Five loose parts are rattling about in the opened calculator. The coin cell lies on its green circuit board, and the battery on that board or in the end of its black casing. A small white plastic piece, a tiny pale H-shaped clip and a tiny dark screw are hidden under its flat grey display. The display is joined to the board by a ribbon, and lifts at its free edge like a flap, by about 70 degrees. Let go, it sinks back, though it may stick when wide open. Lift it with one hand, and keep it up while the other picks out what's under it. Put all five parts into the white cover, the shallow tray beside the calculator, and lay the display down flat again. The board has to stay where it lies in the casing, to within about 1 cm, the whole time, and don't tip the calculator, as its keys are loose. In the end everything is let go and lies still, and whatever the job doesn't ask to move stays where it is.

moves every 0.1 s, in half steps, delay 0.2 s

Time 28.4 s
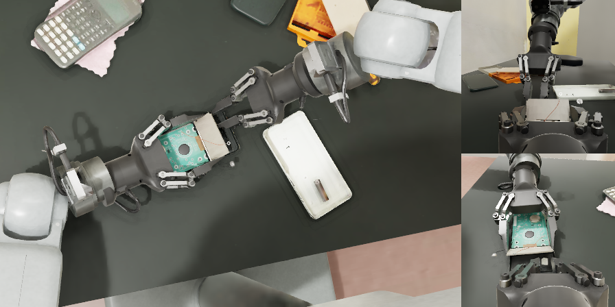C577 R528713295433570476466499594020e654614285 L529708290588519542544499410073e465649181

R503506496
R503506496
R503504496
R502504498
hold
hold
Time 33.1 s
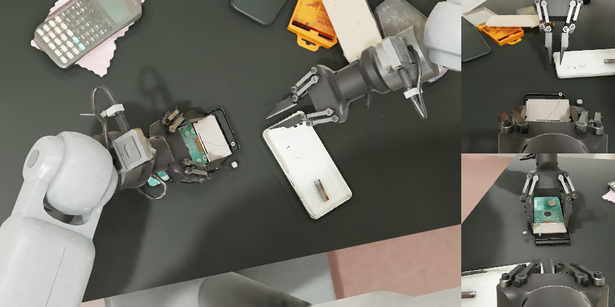C577 R549706296434570473461499592019e667604278 L530712290564571530543499410073e458647184

R470498512500498500500 L505498505494500517500
R475500507 L506500503496500512500
R477498505 L505500505497502508500e521512507
R484498502 L504502503e524514499
R490498503 L501500506
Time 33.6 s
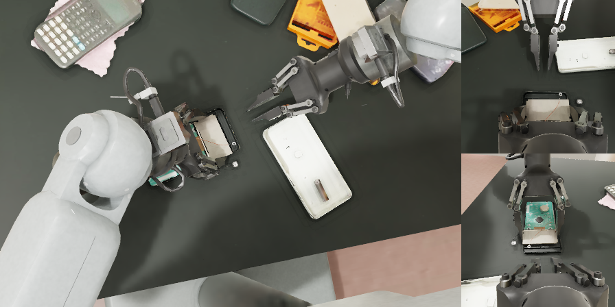C577 R543707297435570472460500592019e662607281 L531713290553581524542500409073e458648190

R494498503 L496502501
R497498504
R497498504
R497498504
R497496504
R499498504
R500498502
hold
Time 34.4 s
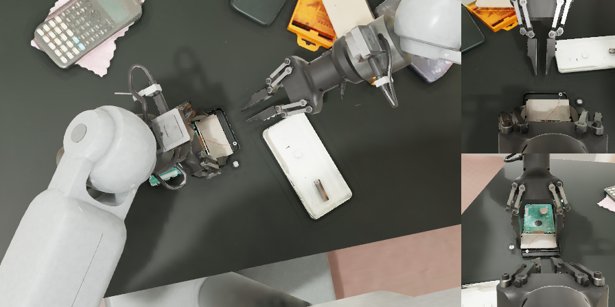C577 R541707298434570472461500592019e661607282 L531713291553581524542500409073e460649190

hold
R494500499500498500512 L500500500500500500514
R488500496500498500512 L500500500500500500514
R479500491500500500509 L498492500500500500510
R474500486 L496486499e516506488
R463498477 L477468491502500498500e506496471
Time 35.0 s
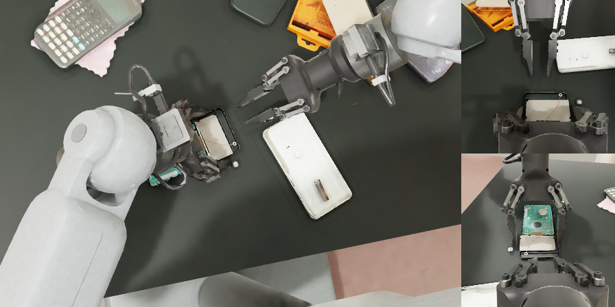C577 R540707298434570472461499592030e660608283 L531712291553581524542499409086e460649189

R455500474 L460452482503498494500
R444500468498500502500 L429444470505498493500
R436500465 L412442461507500491500
R427500459500500500500 L399446456505500491500
R421500459 L395450455506500489500
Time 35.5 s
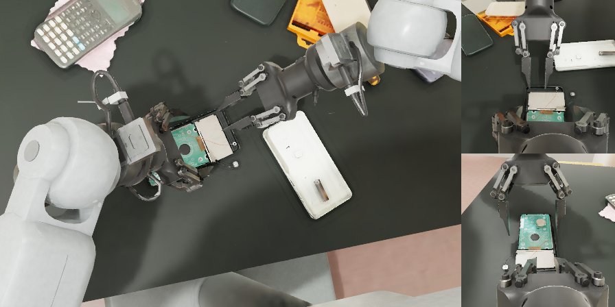C577 R527707293434571474462499593031e654612286 L516700283558577527542499409086e455642178

R424500455498500502500 L401458458505500491500e473446434
R429504460 L407466461505498493500
R442510466 L424472467503498494500
R453514473 L433480472501498496500
R472520482 L452484481503500496500e474460480
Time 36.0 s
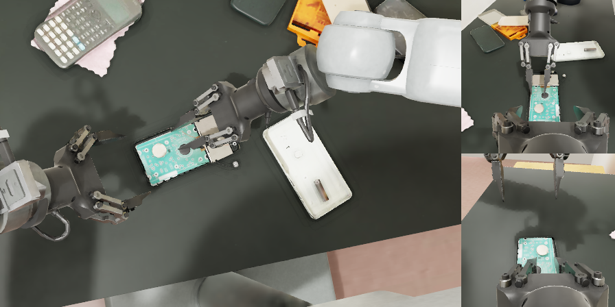C577 R511708285434570474463500593031e645618288 L495689274565570530542500409086e448630164

R484520486500500500500 L464492485e472460486
R495518491 L477498489
R499514494 L489498494500500498500
R501510496 L494498499
R503506496 L496500499e490490501
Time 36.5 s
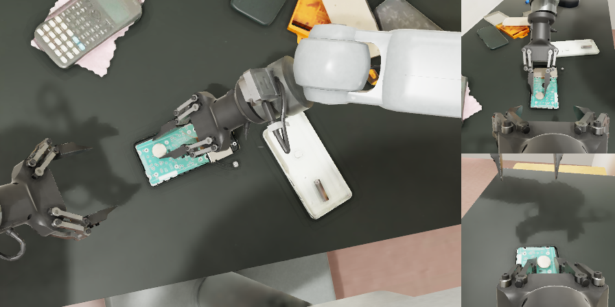C577 R507711284433570474463499593031e641621288 L489687271566568531542500409086e445624160

R503504494 Le490490501
R503504496
R501504496
R501504496
R503504496
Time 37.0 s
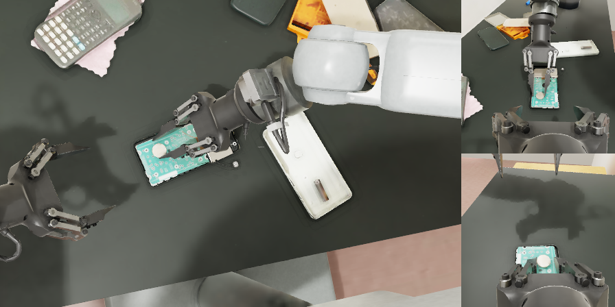C577 R507711284434570474463499593031e641621288 L488687271566568531542500409086e444623160

hold
hold
hold
R500502498500500500487
R500502498500500500487
R500500498500500500490
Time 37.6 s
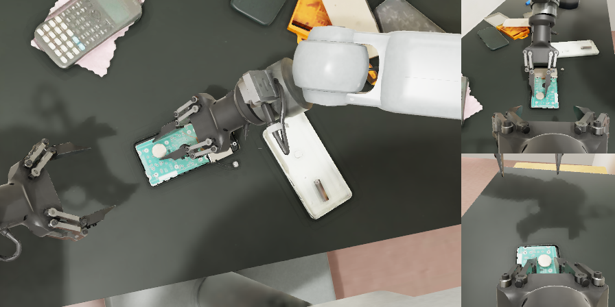C577 R507712284433570474463499593028e641622288 L488687271566568531542500409086e444623160

R500500500
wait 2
R500494500500500500506
R500488500
R516482500
R532476502
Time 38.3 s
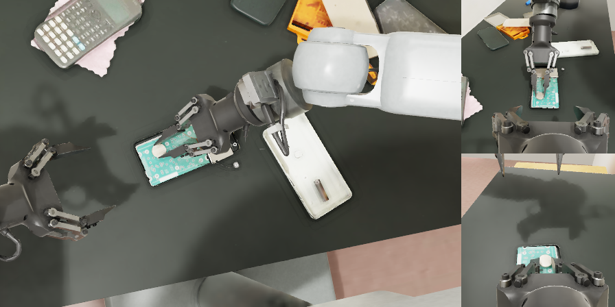C577 R508712283434570474463500593022e643621288 L488687271566568531542500409086e444623160

R564478503
R587482500
R609490499
R620494497
R622500497
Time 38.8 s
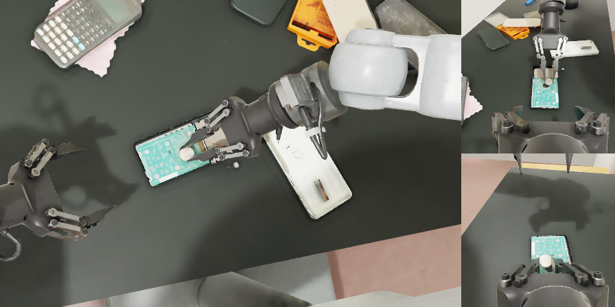C577 R526707281433570474462499593022e656613282 L488687271566568531542500409086e444623160

R620504495
R610506495
R602508496
R587508496
R579510495
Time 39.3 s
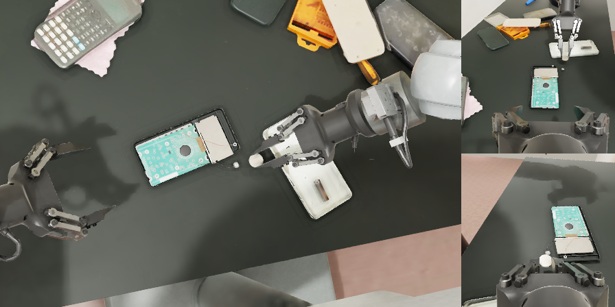C577 R550708279433570474463499593022e671604273 L488687271566568531542500409086e444623160

R565510495
R559512498
R546514500
R538516501
R522514501
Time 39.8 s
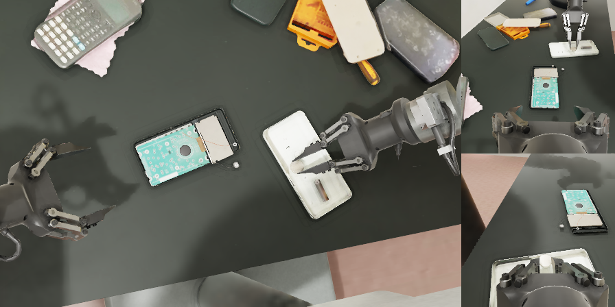C577 R566711278433570474463499593022e678598266 L488687271566568531542500409086e444623160

R512512502
R504506503
hold
R497498504
R497498504
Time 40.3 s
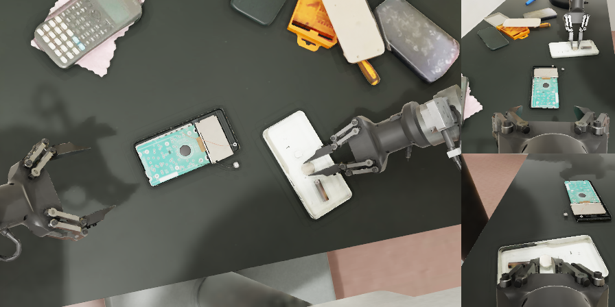C577 R569713277434570474463500593022e679597265 L488687271566568531542500409086e444623160

R497498504
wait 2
R500486502500500500514
R502474502500500500510
R517454508500502500507
R530442514
R538446519
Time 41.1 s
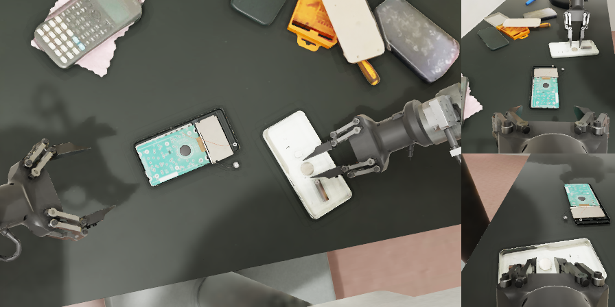C577 R569708277434570473463500593031e680595263 L488687271566568531542500409086e444623160

R535454521
R526466516
R517474510
R508486503
R504494503
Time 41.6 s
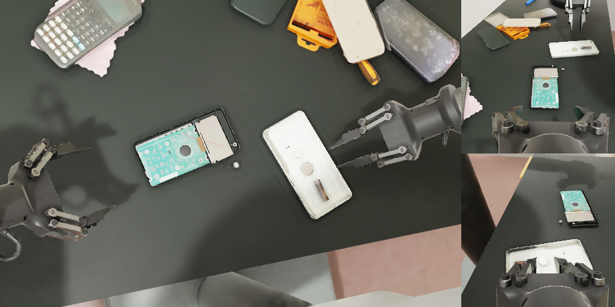C577 R576699281434570474464500593031e684588258 L488687271566568531542500409086e444623160

hold
hold
hold
hold
hold
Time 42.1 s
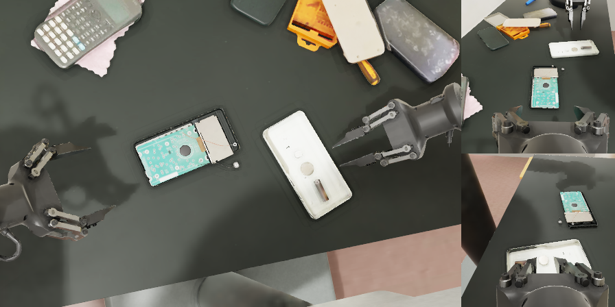C577 R576698281434570474464500593031e684587258 L488687271566568531542500409086e444623160

hold
hold
hold
hold
hold
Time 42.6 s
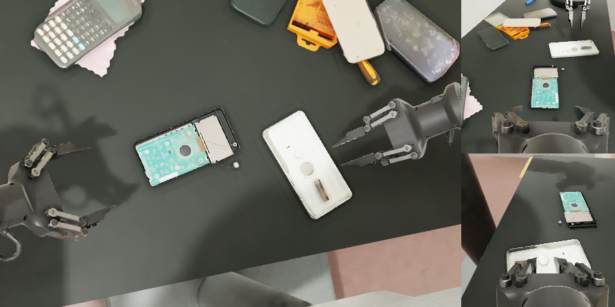C577 R577698281434570474464500593031e685587258 L488687271566568531542500409086e444623160

hold
hold
